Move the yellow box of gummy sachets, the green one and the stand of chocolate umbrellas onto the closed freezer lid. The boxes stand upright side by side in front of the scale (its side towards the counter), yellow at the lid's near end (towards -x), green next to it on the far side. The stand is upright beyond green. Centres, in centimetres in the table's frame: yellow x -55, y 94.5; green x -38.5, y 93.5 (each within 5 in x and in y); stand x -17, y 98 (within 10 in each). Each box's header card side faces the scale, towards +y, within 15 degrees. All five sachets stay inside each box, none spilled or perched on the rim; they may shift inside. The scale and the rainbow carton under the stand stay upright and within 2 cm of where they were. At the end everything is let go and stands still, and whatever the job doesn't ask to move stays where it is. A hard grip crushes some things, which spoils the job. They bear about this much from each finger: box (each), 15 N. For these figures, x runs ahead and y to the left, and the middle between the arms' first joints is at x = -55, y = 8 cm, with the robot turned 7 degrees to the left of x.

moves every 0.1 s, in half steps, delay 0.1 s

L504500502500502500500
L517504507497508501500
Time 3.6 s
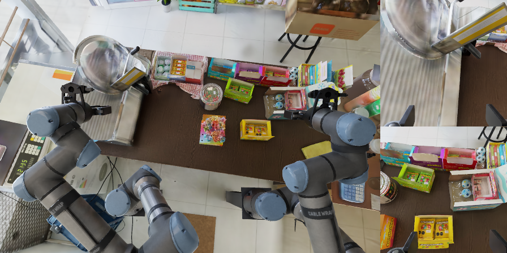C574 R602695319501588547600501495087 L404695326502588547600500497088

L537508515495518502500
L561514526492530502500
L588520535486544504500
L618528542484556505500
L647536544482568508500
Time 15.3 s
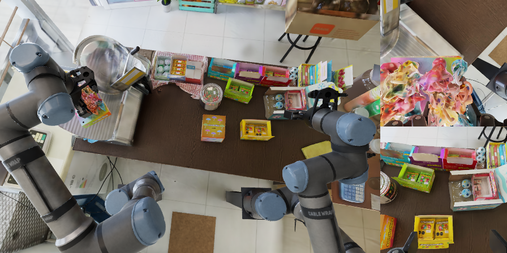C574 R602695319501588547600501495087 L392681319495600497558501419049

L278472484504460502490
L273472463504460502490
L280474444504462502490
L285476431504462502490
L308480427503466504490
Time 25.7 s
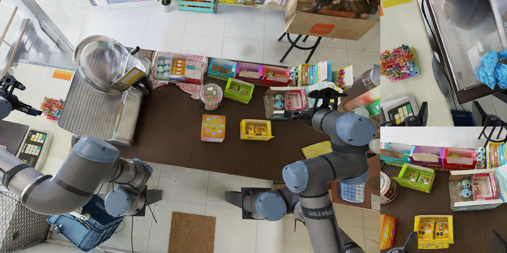C574 R602695319501588547600501495087 L327712327509599512588498452059

L618396422511520497500
L585430446508514498500
L556458467505510498500
L532480483
L515492492
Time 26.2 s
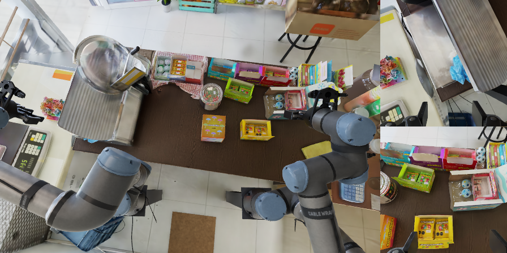C574 R602695319501588547600501495087 L340699318511598516583500445059

L509498496
L504500497
hold
hold
hold
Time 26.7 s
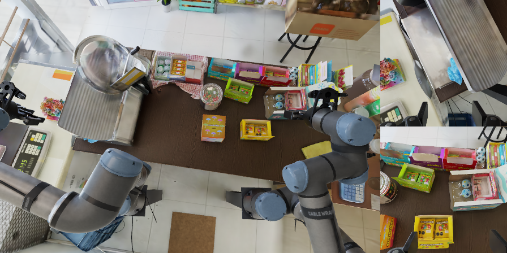C574 R602695319501588547600501495087 L342698317511598516583500444059

hold
L511502508
L545504531501508503500
L598506559503518504500
L662510588504530505500
L727514605506540506500
L695512585507534504500
L736516580507540504500
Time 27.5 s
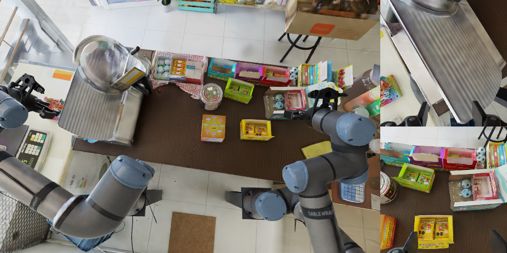C574 R602695319501588547600501495087 L362700329512598516575502434059

L771518565510546503500
L724516547507538504500
L758518531508544502500
L774522508509548500500
L720518499507538499500
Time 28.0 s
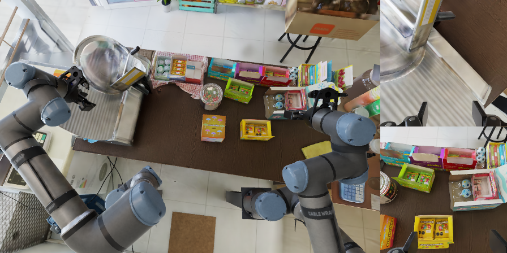C574 R602695319501588547600501495087 L398703337514598517559506420059

L730520480509540500500
L717520466507538499500
L702518456507536499500
L665516458505530498500
L612510469504520500500
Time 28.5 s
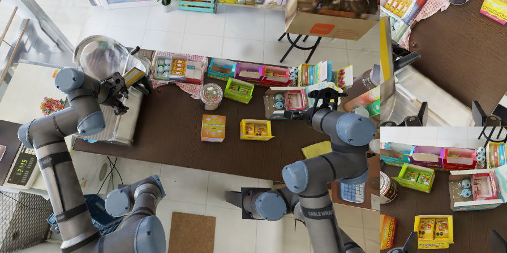C574 R602695319501588547600501495087 L431706333518597518542509410059

L567506481503512499500
L535502489503506499500
L516500495
L508500498
hold
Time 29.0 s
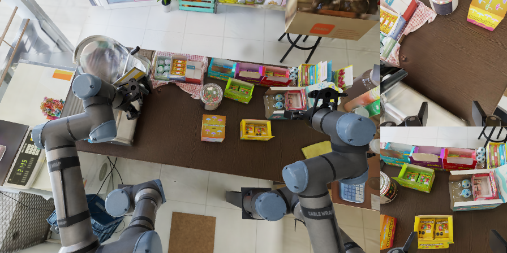C574 R602695319501588547600501495087 L439706330519597518537510408059

hold
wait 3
L503500511500502500500
L519504537502508501500
L547508577505518503500
L585518625509528505500
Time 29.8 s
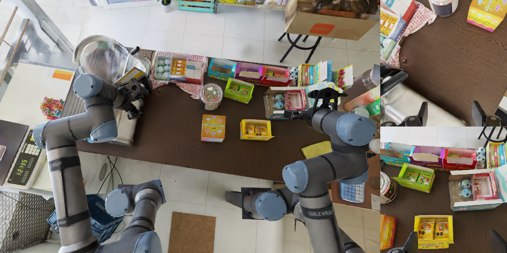C574 R602695319501588547600501495087 L441707333519596518535511407059

L635534667513538505500
L695556696518548505500
L669550660514540503500
L720572662517544502500
L670558615512532502500
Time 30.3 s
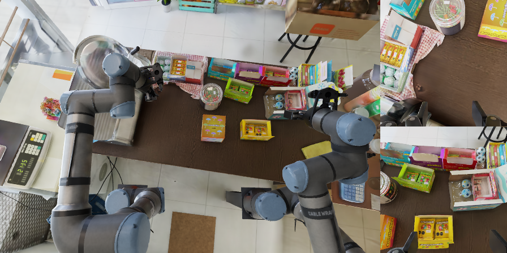C574 R602695319501588547600501495087 L463713357521595521515518403059

L729584619515540501500
L679568586511530501500
L747598586513538500500
L694578560512530499500
L757608553514538499500
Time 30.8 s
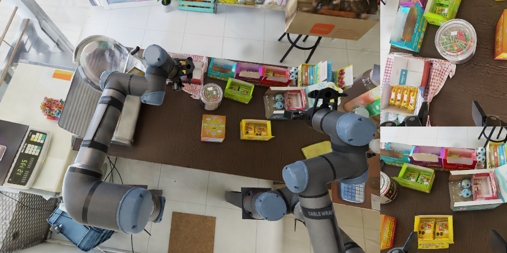C574 R602695319501588547600501495087 L494724373525594523497525403059

L701586535510528498500
L754614520513534498500
L695590508510526498500
L734614491511530497500
L746624472511532497500
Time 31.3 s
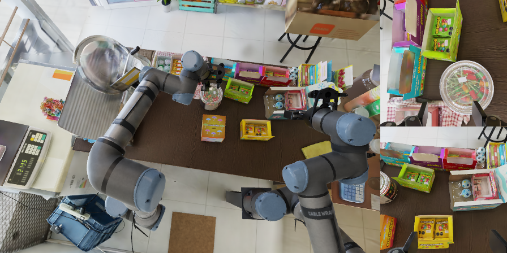C574 R602695319501588547600501495087 L527739377530592524482530406059

L697602474509526496500
L687598464509524496500
L644578468506518497500
L599556476505512498500
L562536485503508499500
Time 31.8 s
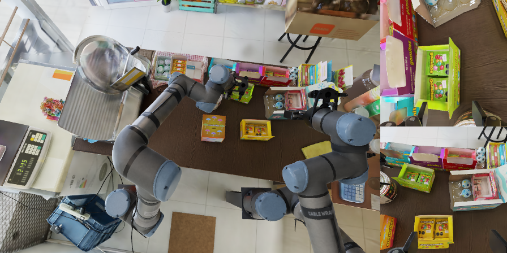C574 R602695319501588547600501495087 L556753372535590524471535411059

L533520493
L515510497
L507506499
L502504501
L502502501
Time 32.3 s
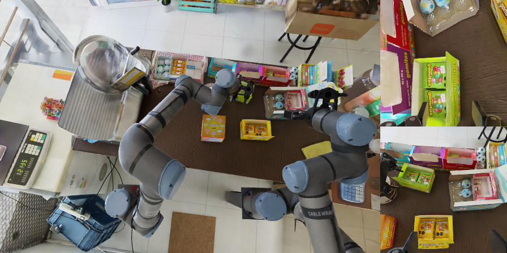C574 R602695319501588547600501495087 L560755371536590524470536412059

hold
hold
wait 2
L503508506500500500469
L507518513500500500469
L508522515500500500469
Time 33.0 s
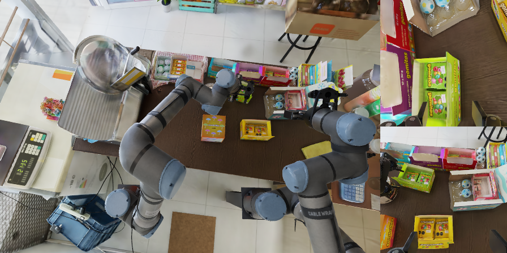C574 R602695319501588547600501495087 L560756371536590524469536412059

L511528517
L512534516500500500482
L515538515
L516542513
L518544512
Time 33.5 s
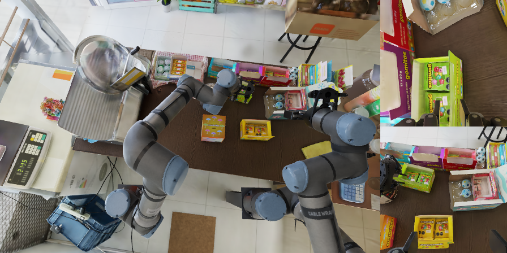C574 R602695319501588547600501495087 L562761374536590524469536412028

L517538511
L512528507500500500478
L509518505500500500478
L505510503500500500478
L502504501
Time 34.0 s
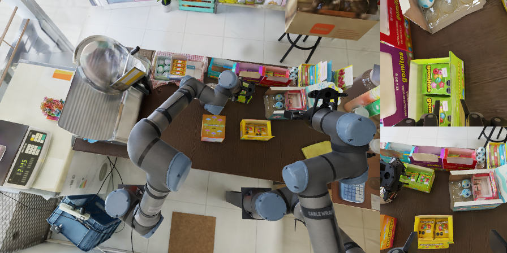C574 R602695319501588547600501495087 L564766375536590524469536412015

L502502501500500500491
hold
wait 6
L498500499512500495500
L499498497525500491500
L497498496536500487500
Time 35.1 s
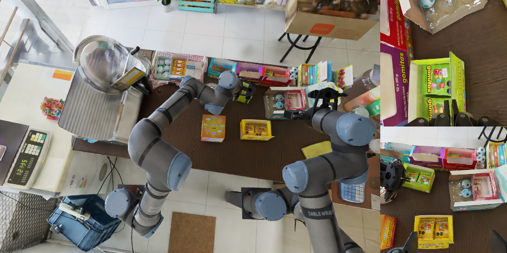C574 R602695319501588547600501495087 L564766375537589526470538413006

L497498494544500485500
L498486490536500487500
L502476488524500493500
L506466485514500496500
L508454484508500498500
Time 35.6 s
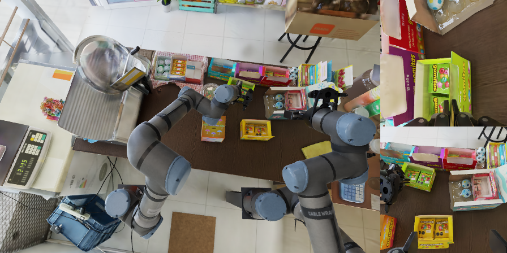C574 R602695319501588547600501495087 L564765374541581541472554421007

L510450485
L510450485
L510450485
L512448486
L508456489
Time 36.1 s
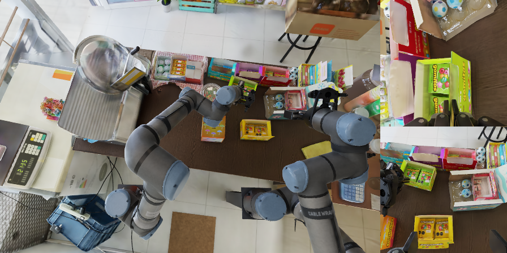C574 R602695319501588547600501495087 L566758372542580542473556422007

L506468492
L503478495
L502484496
L501488498
L500490500
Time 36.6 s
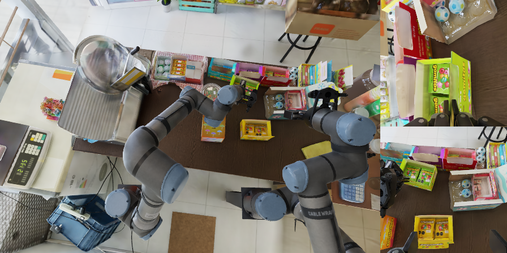C574 R602695319501588547600501495087 L567755371542580542473556422007

L500492500
L500496500
hold
hold
hold
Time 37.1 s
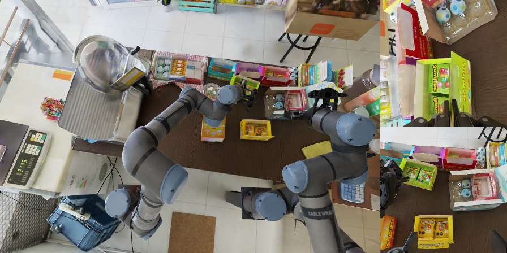C574 R602695319501588547600501495087 L567754371542580543473556422007

hold
L499496497500502500500
L497482494499506502500
L493458483496512503500
L486430470494520506500
L480398457494530506500
L471368439492538507500
L463340421492546507500
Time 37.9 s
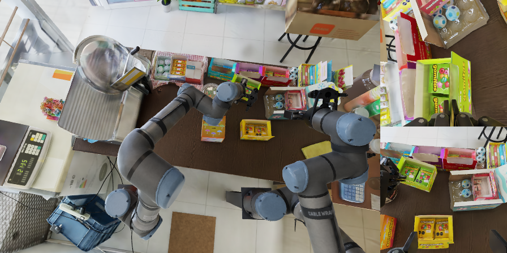C574 R602695319501588547600501495087 L565745367544582537464554424007

L452316399490550506500
L441298376491556504500
L430282354490558502500
L443330381493546501500
L436324364495548497500
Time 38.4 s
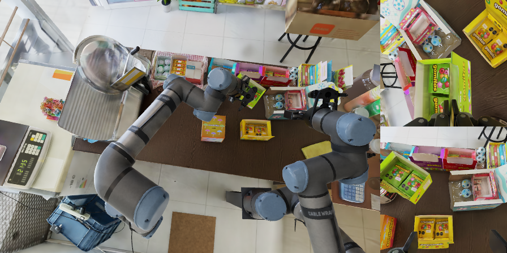C574 R602695319501588547600501495087 L557716350549585520443549434007

L430320347494550494500
L420304319493554492500
L434342352495542493500
L427338334497542489500
L425340322496542486500
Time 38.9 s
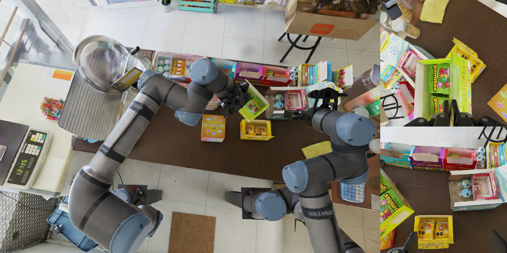C574 R602695319501588547600501495087 L547690328555583505430549448007

L419334303497544485500
L435370341498536487500
L435374336499534486500
L436382339500532484500
L437386337498530483500
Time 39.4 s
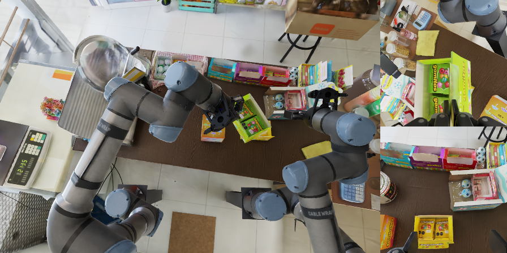C574 R602695319501588547600501495087 L537669302560579492425554462007

L440396344498528483500
L449414366499524486500
L463438399499518488500
L476460435499512493500
L486476463500506496500
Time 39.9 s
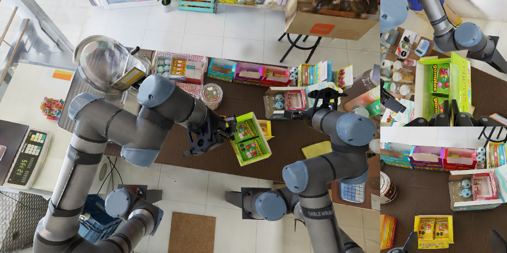C574 R602695319501588547600501495087 L529655282565575484425559471007

L494488481
L498494492
L499498497
hold
hold
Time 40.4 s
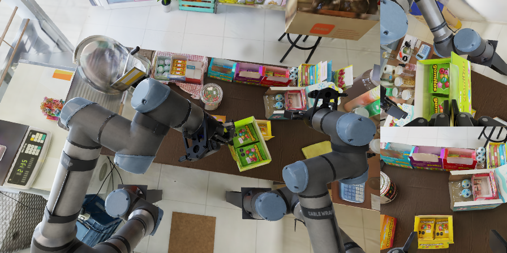C574 R602695319501588547600501495087 L528654280565574483425560472007

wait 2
L498502504
L490502515500498500500
L477506531501494503500
L459508551503490504500
L439512572504486505500
L417516592505480507500
L394518609505476507500
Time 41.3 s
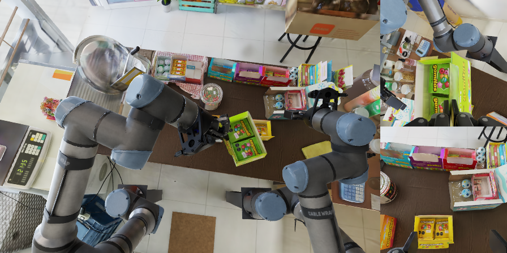C574 R602695319501588547600501495087 L523655286565575487426559470007

L373524620504472509500
L348526628506468510500
L327528630505466512500
L306530626504464514500
L286530617502460513500
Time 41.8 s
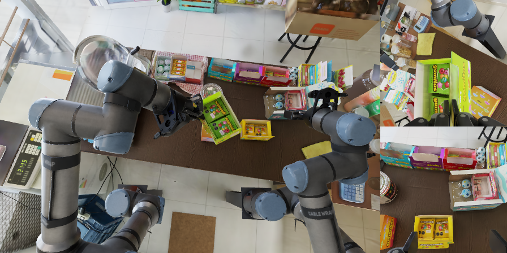C574 R602695319501588547600501495087 L501658305562578499428557460007

L269532606501458514500
L255532590500456513500
L309526561499468511500
L302526544499466511500
L295526527497466510500
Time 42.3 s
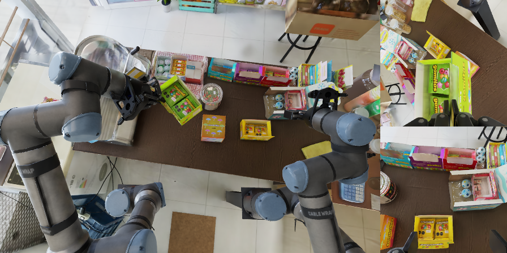C574 R602695319501588547600501495087 L469662320556582512434553446007

L275528514497460510500
L259530497495458509500
L256530477494456508500
L261528455494454506500
L273526436494454503500
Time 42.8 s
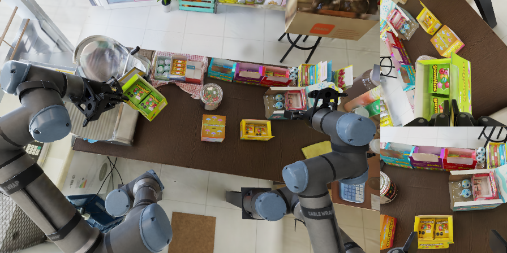C574 R602695319501588547600501495087 L434666321549585521445549432007

L290524418495454502500
L308522405496454500500
L329520396495456497500
L350518391497458496500
L369516388497458496500
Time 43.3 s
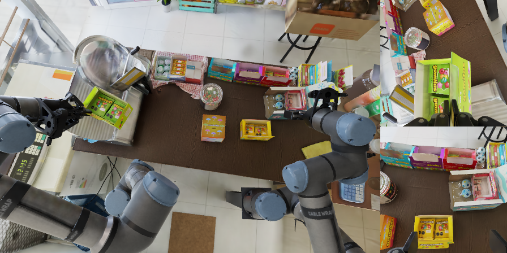C574 R602695319501588547600501495087 L404670308542585530463547420007

L390514387498460495500
L407512389501460494500
L425510394501462494500
L439508402504464493500
L450506410506466494500
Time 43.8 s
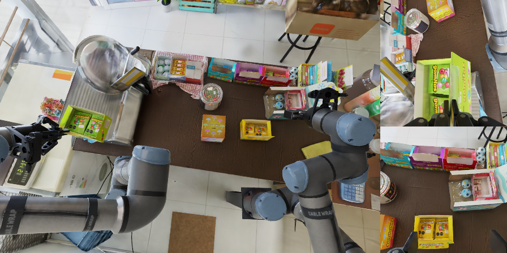C574 R602695319501588547600501495087 L389671291537584539481548414007

L461504420507470495500
L470502429507472495500
L477502438507474495500
L483500448506478497500
L487500457506480497500
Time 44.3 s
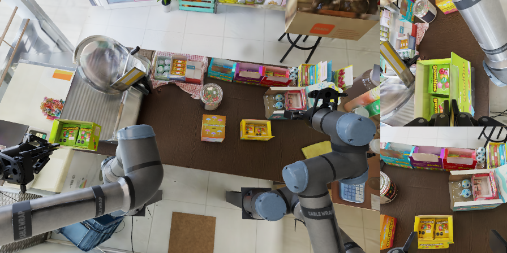C574 R602695319501588547600501495087 L383672280533582547496551414007

L489500465505484498500
L492500473505488498500
L495500479503490499500
L498500487503494499500
L499500493
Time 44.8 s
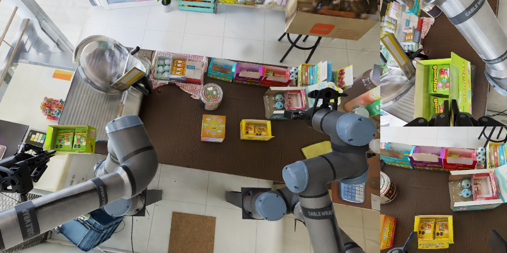C574 R602695319501588547600501495087 L382672276530580552503554416007

L500500496
hold
hold
hold
hold
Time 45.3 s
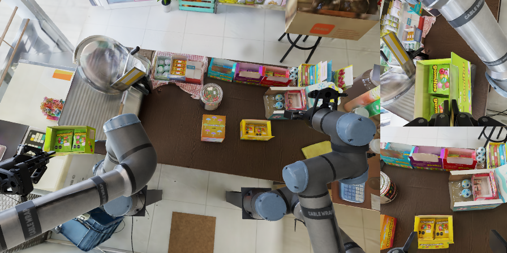C574 R602695319501588547600501495087 L382672276529580552503554416007

hold
L496502495498504499500
L478506482497512501500
L450512462496528503500
L412524440497544505500
L370540424496562507500
L328564420495580509500
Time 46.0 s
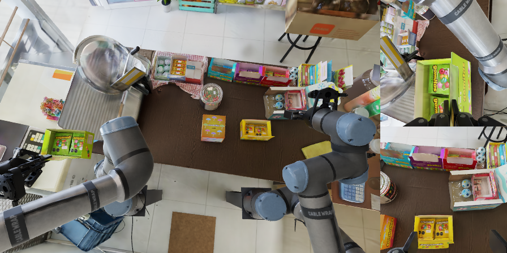C574 R602695319501588547600501495087 L375673270535581547492553415007

L287594428497596510500
L323582449498578508500
L296610471498586508500
L274642500498594508500
L316622509499576506500
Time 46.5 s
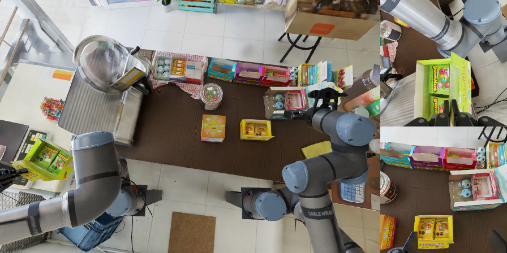C574 R602695319501588547600501495087 L347686261548583527454550427007

L292658537499588506500
L281694571499598506500
L325664565498578504500
L316700599498588504500
L369652580499564502500
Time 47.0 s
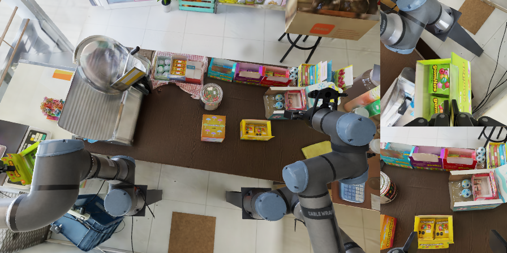C574 R602695319501588547600501495087 L317711267553585503425548454007

L362688610499576502500
L365720639499584502500
L394682618499568502500
L402704638500572500500
L419710643498572499500
